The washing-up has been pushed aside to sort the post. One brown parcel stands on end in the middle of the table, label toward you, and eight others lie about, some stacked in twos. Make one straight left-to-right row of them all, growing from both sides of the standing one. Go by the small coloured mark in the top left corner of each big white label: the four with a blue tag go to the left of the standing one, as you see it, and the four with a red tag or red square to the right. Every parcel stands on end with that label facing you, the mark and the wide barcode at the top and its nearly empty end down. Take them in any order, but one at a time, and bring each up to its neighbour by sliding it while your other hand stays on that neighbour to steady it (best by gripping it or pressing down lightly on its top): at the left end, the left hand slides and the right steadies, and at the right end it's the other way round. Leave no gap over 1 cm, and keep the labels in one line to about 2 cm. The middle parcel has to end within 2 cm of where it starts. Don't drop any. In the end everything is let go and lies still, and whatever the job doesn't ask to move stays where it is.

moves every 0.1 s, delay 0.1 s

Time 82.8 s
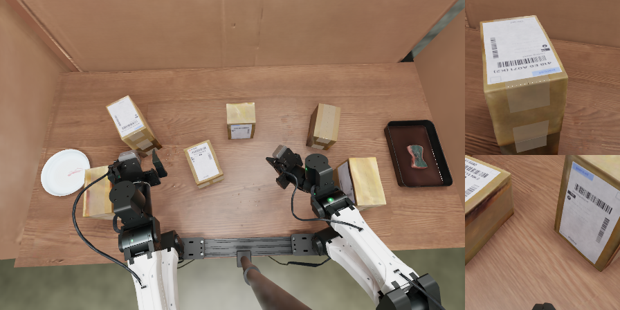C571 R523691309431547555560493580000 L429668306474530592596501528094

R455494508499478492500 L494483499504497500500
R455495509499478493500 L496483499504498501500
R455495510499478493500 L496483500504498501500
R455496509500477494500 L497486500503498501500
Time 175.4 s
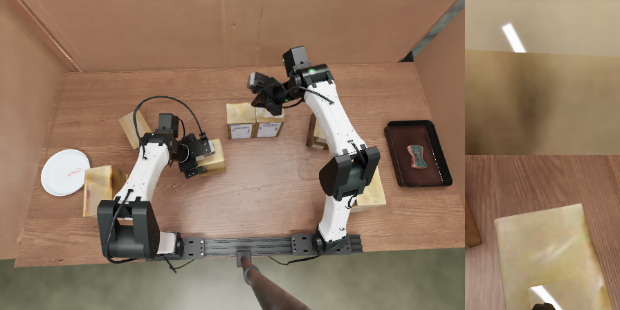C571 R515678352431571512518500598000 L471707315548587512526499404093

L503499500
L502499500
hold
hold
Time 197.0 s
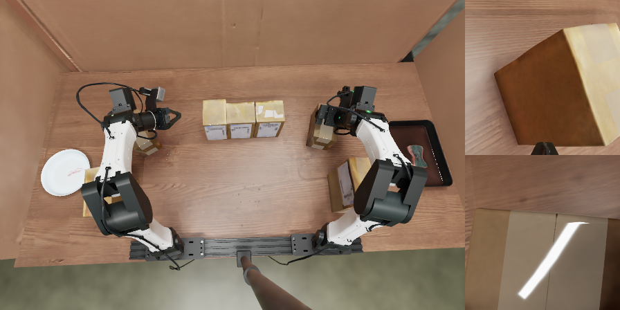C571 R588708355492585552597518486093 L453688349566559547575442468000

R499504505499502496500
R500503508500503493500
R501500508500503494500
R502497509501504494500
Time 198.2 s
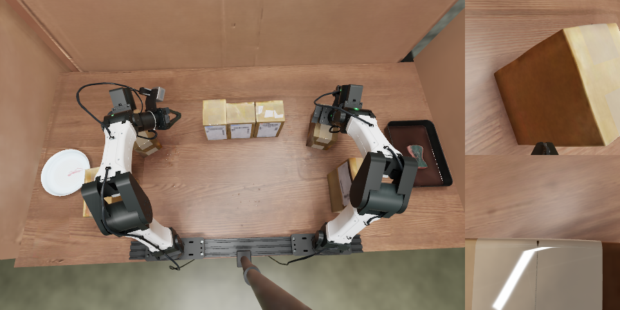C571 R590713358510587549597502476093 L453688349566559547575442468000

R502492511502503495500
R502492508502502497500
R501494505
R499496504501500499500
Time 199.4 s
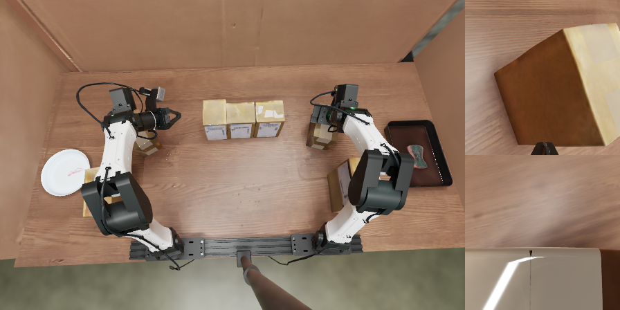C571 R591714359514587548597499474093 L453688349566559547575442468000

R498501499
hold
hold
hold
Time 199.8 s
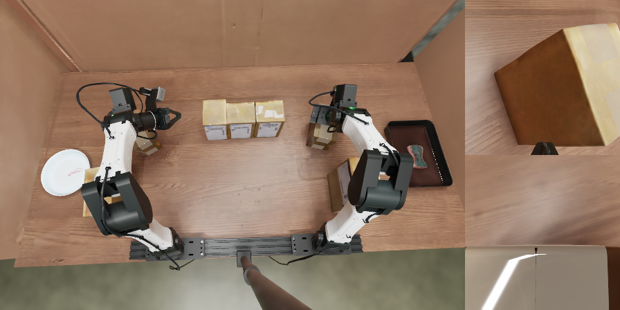C571 R590714358515587547597498474093 L453688349566559547575442468000

hold
R500500500500500500475 L502495486502499497500
R500499500500500500475 L503489473504498494500
R500493501501500500486 L504480462507497491500
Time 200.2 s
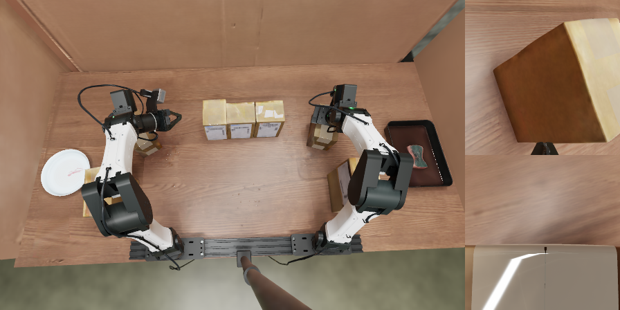C571 R590714358515587547597498474079 L454691345567558547574440469000

R500486501501500500490 L502470461510496490500
R500480501501500500490 L503471460510497489500
R500474502501500500490 L504475460510497488500
R497460503506497499490 L504477460509497487500
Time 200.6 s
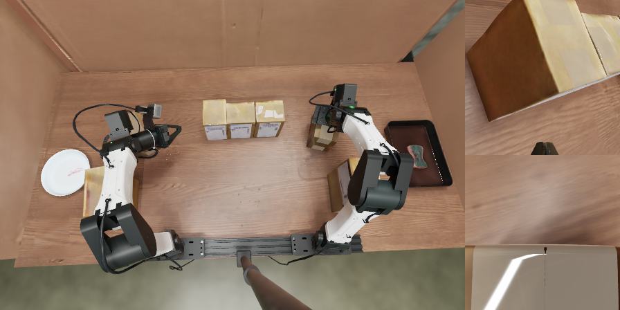C571 R590714356514589543596498473079 L455684332569546555570438465000

R494447504511494498490 L505476459509497487500
R489436503516490497490 L506476460509497487500
R484430500519487496490 L506476460509497486500
R480436493519484495490 L505479459508498485500
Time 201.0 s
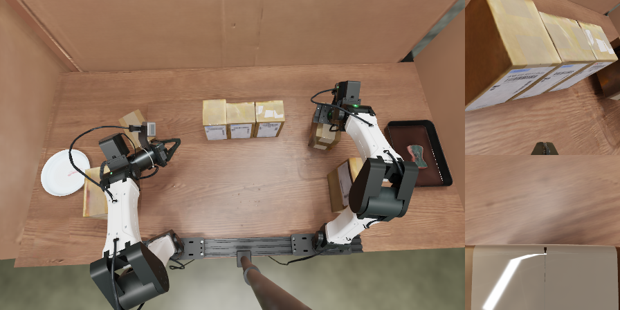C571 R588702355514585551598497478079 L457678319571532563565435460000

R478444489518482495490 L505481458507498484500
R476450486518481495490 L504483462507499485500
R475451484519480494490 L503485465507501486500
R473451482519480493490 L502490478504502489500
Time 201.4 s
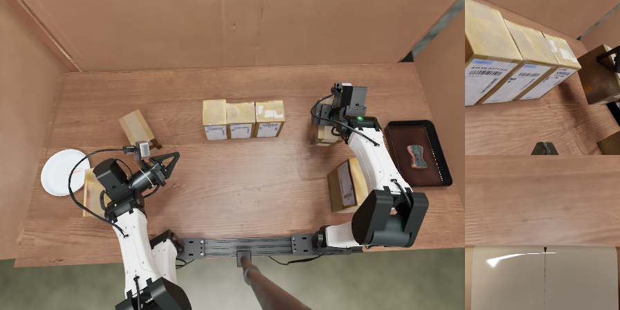C571 R582690351509575566600494493079 L457673306571516568558431456000

R473452481520479493490 L502493488502502493500
R472454481521479492490 L502495495500502495500
R471457479521479492490 L500497497500501497500
R469460478521479492490 L499498498
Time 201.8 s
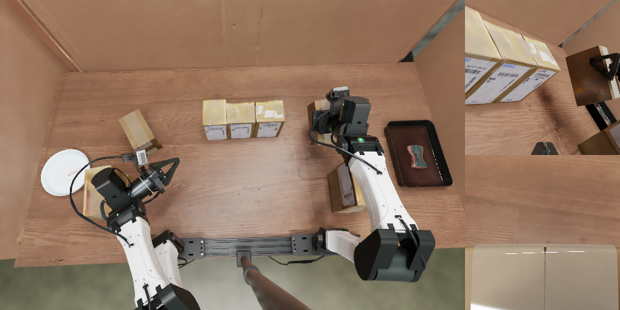C571 R574679345501560580598486510079 L458672303573511567553429454000

R469462478521479492490 L498499499
R469465479521479492490
R468467479521479492490
R467469479521479492490
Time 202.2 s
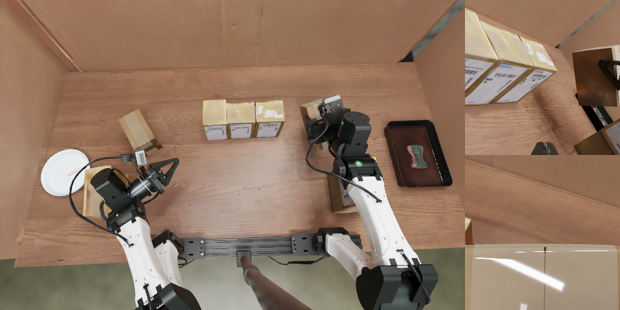C571 R565670339489544589594475524079 L457671303574510567552428454000

R466471478521479491490
R465473478521478491490
R464475478521478492490
R464478477521479492490
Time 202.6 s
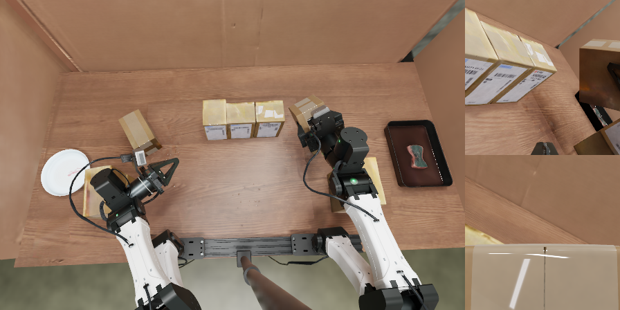C571 R555665333473527593585462536079 L457671303574510567552428454000

R463481476521479492490
R463484475521479492490
R463486475521479492490
R463489473521479492490
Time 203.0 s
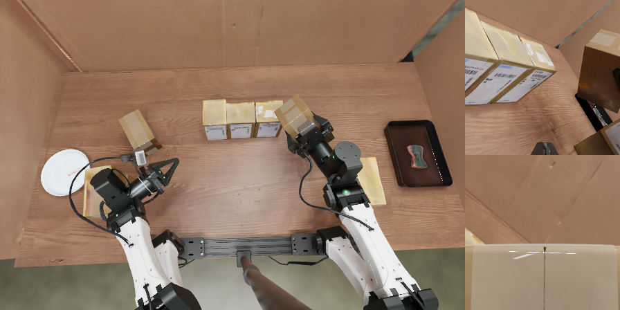C571 R543662328456511589574449543079 L457671303574510567552428454000

R463491471522479492490
R463493469522479492490
R463494469522480492490
R464496468522480493490
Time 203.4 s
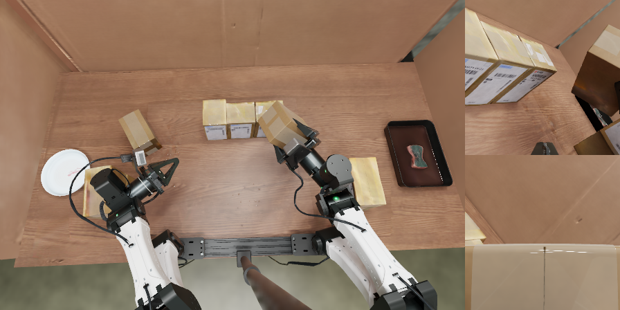C571 R531661320439497579562435545079 L457671303574510567552428454000

R465499469521481493490
R466502468520481493490
R467501469521482494490
R478498477516487495490
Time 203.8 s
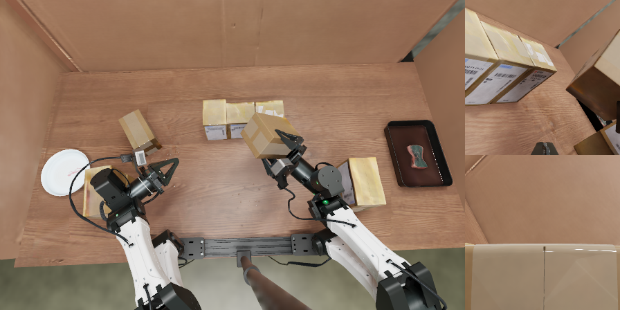C571 R520662311424485563550423541079 L457671303574510567552428454000

R480500480514489496490
R482495480516490498490
R481496480515490498490
R486499484511492497490
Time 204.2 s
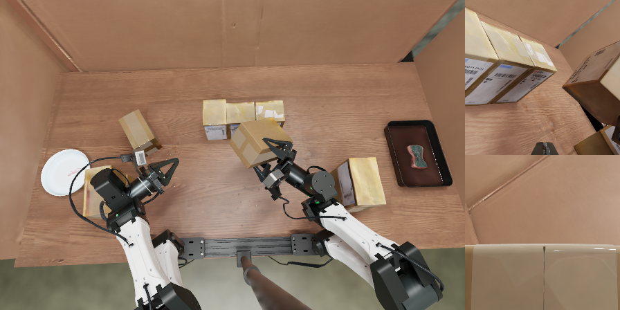C571 R513663306417480552543418537079 L457671303574510567552428454000

R489497487511493498490
R490494488511494499490
R491495489510494500490
R492495489509495500490
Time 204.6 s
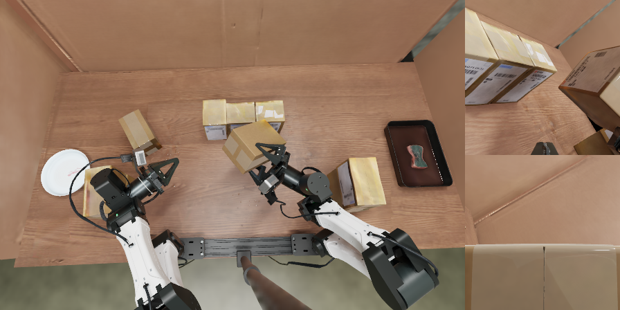C571 R509663304414477546540414533079 L457671303574510567552428454000

R492495490509495500490
R492495489509495500490
R493495490509496500490
R496494492507497500490
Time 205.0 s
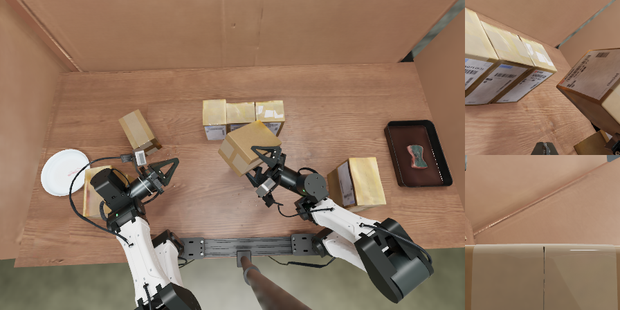C571 R506664302412476541538413531079 L457671303574510567552428454000

R498493494506498500490
R500492495505498500490
R500492495505498501490
R500491495505499501490
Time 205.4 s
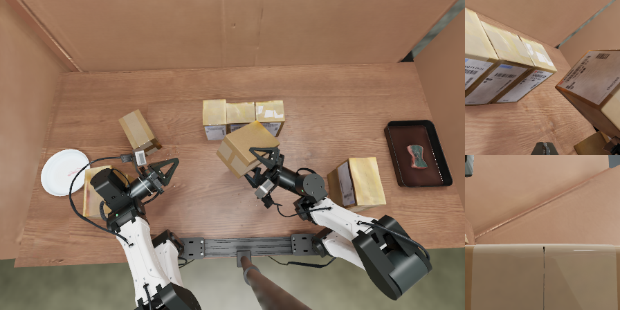C571 R506664301411476540537412530079 L457671303574510567552428454000

R500492496505499501490
R500492497504499501490
R501493497504499501490
R501494498
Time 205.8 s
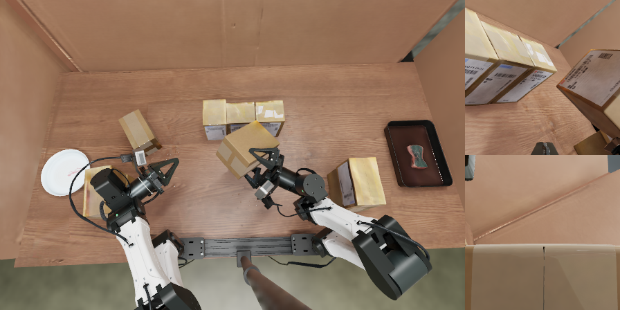C571 R506664301411475538537412528079 L457671303574510567552428454000

R501495499
R501496500
R501497501
R501497501
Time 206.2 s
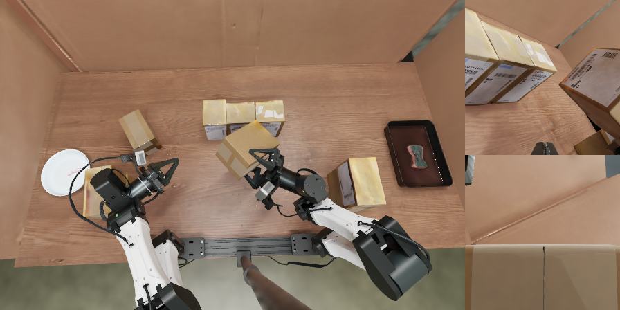C571 R506663300411474537537411527079 L457671303574510567552428454000

R501498501
hold
hold
hold
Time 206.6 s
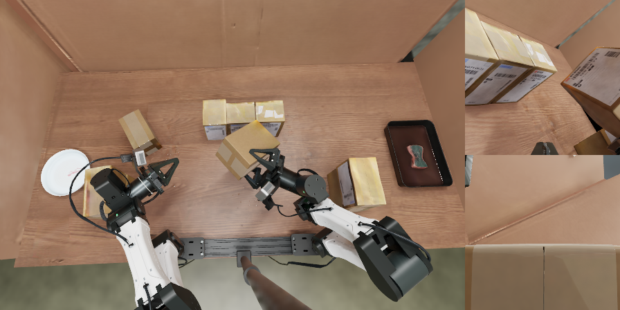C571 R506662300411474537538411527079 L457671303574510567552428454000

hold
R497507503492502497490
R494514505485503494490
R494513506482505493490
R493508507483506494490
R493506509483507495490
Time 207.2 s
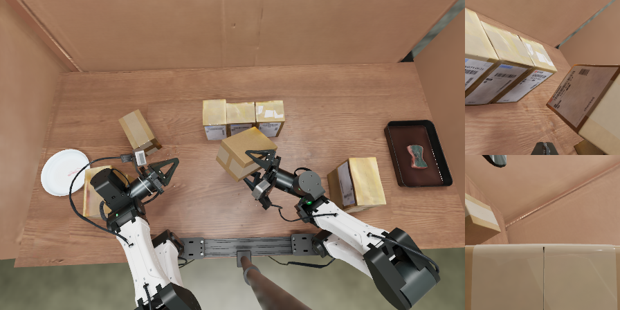C571 R504671300410494543527415545079 L457671303574510567552428454000

R493507510482507495490
R494508509481508494490
R495507508481508494490
R495505507482508494490
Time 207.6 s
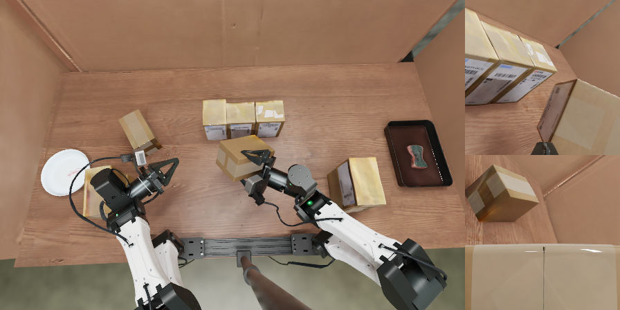C571 R502678302413515547521425563079 L457671303574510567552428454000

R495505506482508494490
R495506505482509493490
R495507505482509493490
R495508505482509492490
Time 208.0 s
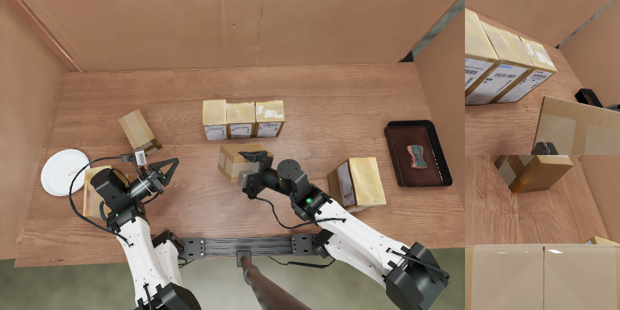C571 R501683302419536547517438577079 L457671303574510567552428454000

R495512505481508491490
R495514505481508490490
R494514505481508490490
R493514505481508490490
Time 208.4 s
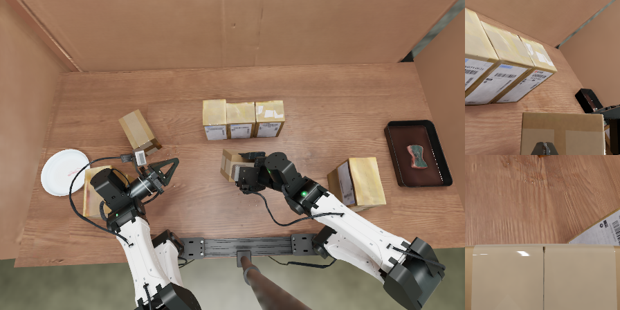C571 R501689302430557542516454587079 L457671303574510567552428454000

R493515505481507491490
R493516505480507490490
R493517504480507490490
R492519504480507490490
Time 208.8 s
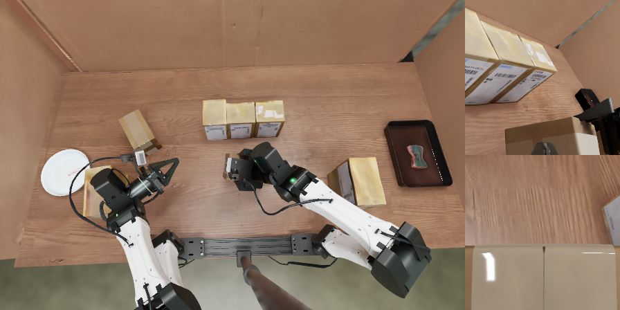C571 R501695303441575532516473595079 L457671303574510567552428454000

R492521503480507490490
R493526503480507490490
R494527502481507492490
R495520501486505495490
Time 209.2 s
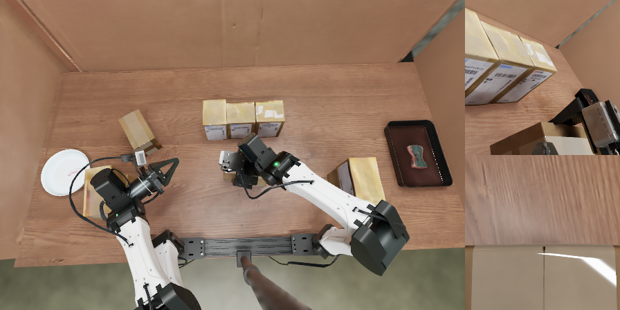C571 R500703304454587519520490597079 L457671303574510567552428454000

R495518499490504498490
R495516499493502499490
R496518499493502499490
R496517499495502500490
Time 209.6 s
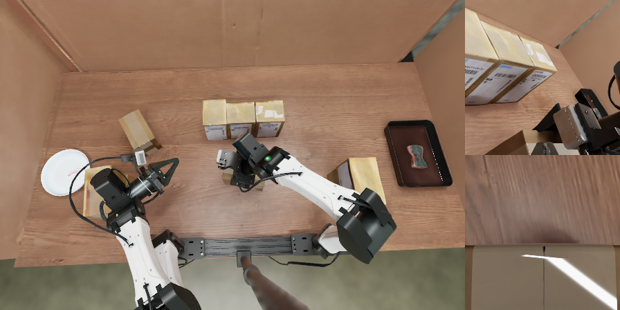C571 R499708304457589514522496597079 L457671303574510567552428454000

R497515499496501500490
R499516497496501500490
R501518494495501499490
R503520493494501498490
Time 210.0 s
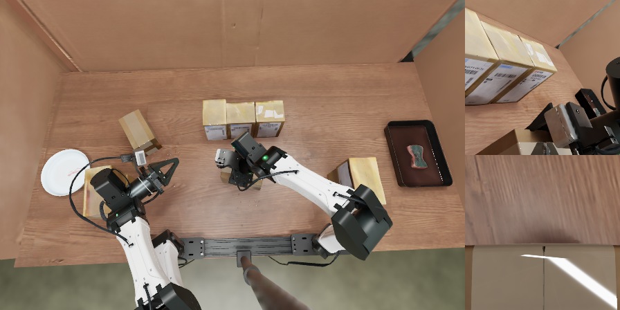C571 R497709306455588516522494597079 L457671303574510567552428454000

R504523491494501498490
R504523491494501498490
R505520491494501497490
R504518491494501497490
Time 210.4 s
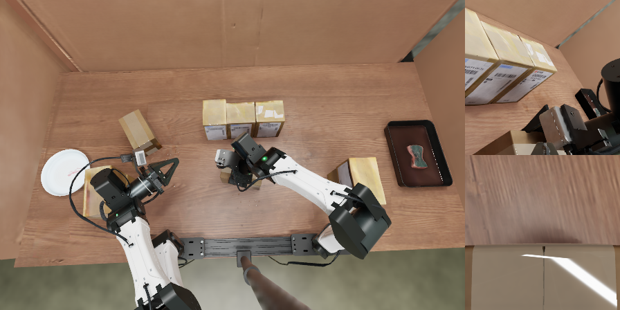C571 R497711306455588515523495597079 L457671303574510567552428454000

R504516492494501498490
R505515493494501498490
R504515493494501498490
R504515492494500498490
R504513493495500498490
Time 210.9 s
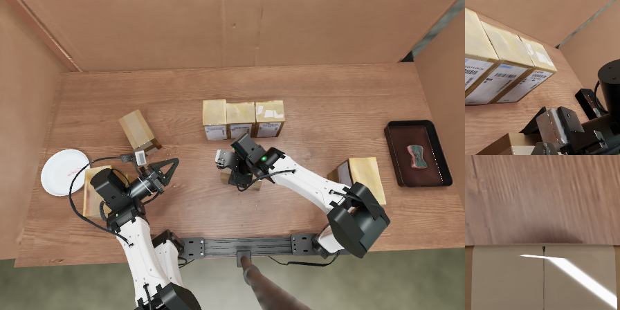C571 R498713305456589513523497597079 L457671303574510567552428454000

R502507495497500499490
R502504497
R502504498
R502504498
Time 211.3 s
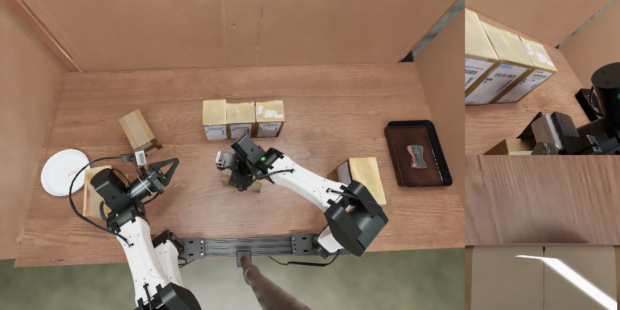C571 R498714304456589512523498597079 L457671303574510567552428454000

R502504498
R502504498
R502504498
R502504498499500499516
R502504498499500499516
R501503499499500499510
R498496502
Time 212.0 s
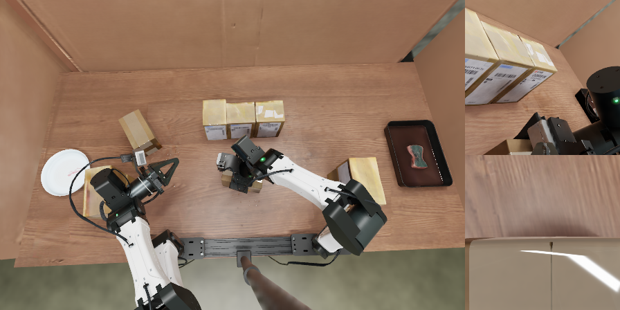C571 R499716303458590510523500597093 L457671303574510567552428454000

R498494503
R498494503
R505489503504501507500
R513484502506501513500
R521484499505500516500
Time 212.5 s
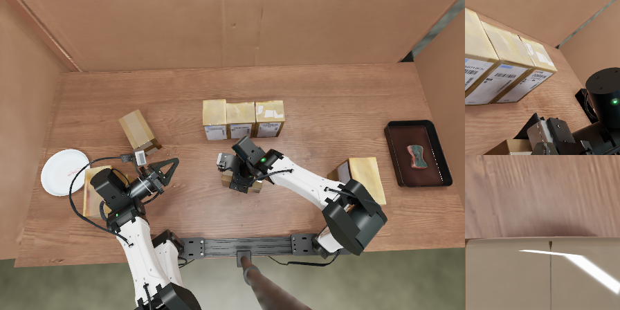C571 R500716303453588512524499597093 L457671303574510567552428454000

R522485496505499517500
R521489493504497517500
R521491491504497516500
R517491492504496517500
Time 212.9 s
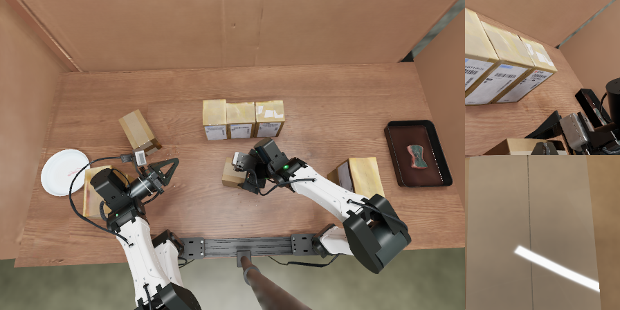C571 R509713303439578517527500596093 L457671303574510567552428454000

R513492492505496519500
R510495492505496520500
R508497491505496521500
R502499492503496518500
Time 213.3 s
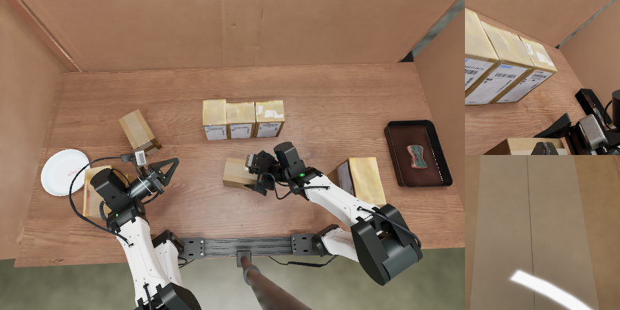C571 R513712303424562522527498596093 L457671303573510567552428454000

R499502491501496515500
R497503492499497510500
R500506492496498505500
R501503495497499502500
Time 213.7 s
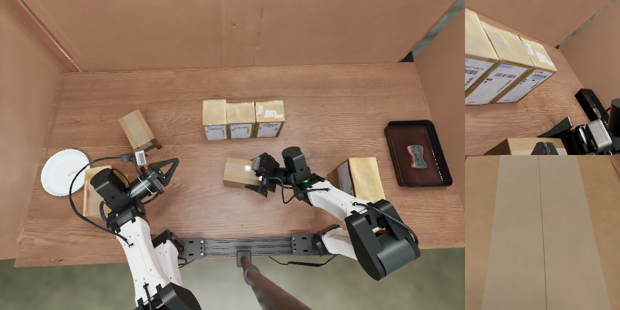C571 R512713301417551521524499597093 L457671303573510567552428454000

R501501497
R501501498499500501475
R501501498499500501475
R502501498499500501486
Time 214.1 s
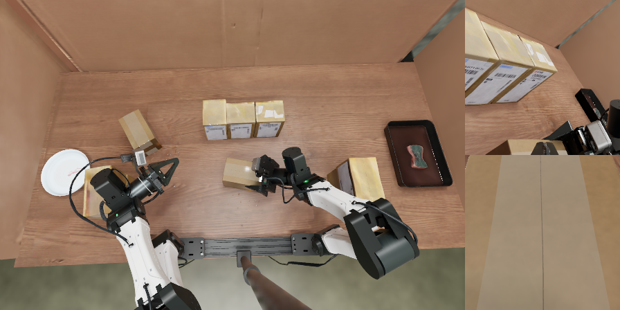C571 R512713301416551520523500597079 L457671303573510567552428454000

R501501499500500500490
R501501499500500500490
R500501499500500500490
R500494499
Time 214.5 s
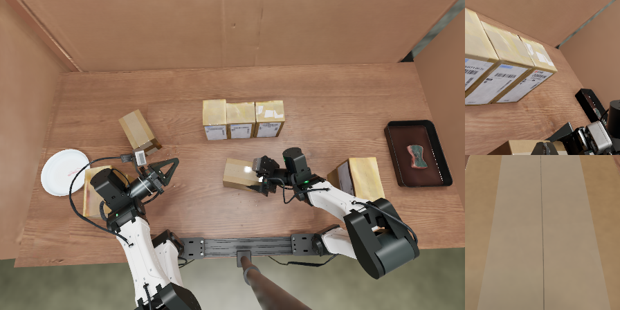C571 R512713301416550520523500597079 L457671303573510567552428454000

R500487500
R500481500
R499476504
R497477508504500501490
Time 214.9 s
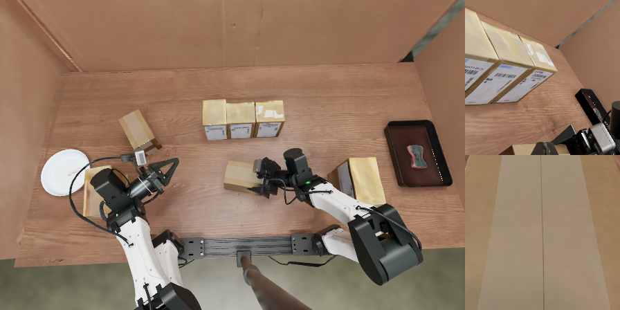C571 R513712298417553517523505597079 L457671303573510567552428454000

R496479511506500502490
R495480512507500502490
R495480512506500502490
R495480512507500503490
